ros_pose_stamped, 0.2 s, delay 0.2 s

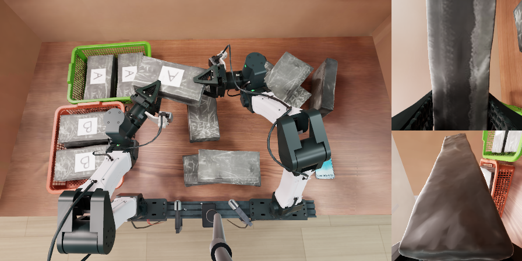R 385 35 254, -11 99 0, -2 0 -100, 48. L 371 158 254, 83 -55 -1, -1 0 -100, 47. Camera 15 26 913, 31 2 -95, 0 -100 -2
right_pose: {position: {x: 0.3846, y: 0.0347, z: 0.2539}, orientation: {x: -0.707, y: -0.032, z: 0.044, w: 0.705}}
right_gripper: {position: 0.0476}
left_pose: {position: {x: 0.3710, y: 0.1580, z: 0.2535}, orientation: {x: -0.338, y: 0.624, z: -0.622, w: 0.333}}
left_gripper: {position: 0.0474}

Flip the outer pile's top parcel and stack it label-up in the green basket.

right_pose: {position: {x: 0.3838, y: 0.0343, z: 0.2547}, orientation: {x: -0.707, y: -0.034, z: 0.044, w: 0.705}}
right_gripper: {position: 0.0867}
left_pose: {position: {x: 0.3755, y: 0.1535, z: 0.2545}, orientation: {x: -0.337, y: 0.628, z: -0.618, w: 0.333}}
left_gripper: {position: 0.0022}
